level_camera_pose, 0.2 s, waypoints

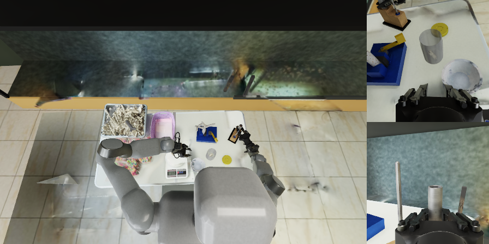R 418 1359 590, -34 13 93, 94 0 34, 25. L 37 1318 364, 57 82 6, -4 10 -99, 33. Camera 1448, -1 91 42, 100 1 0
R605840397466513593594500534025 L509829341557582506496510401033

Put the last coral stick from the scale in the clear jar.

R605840397466513593594500534000 L492837344535593493458509410041
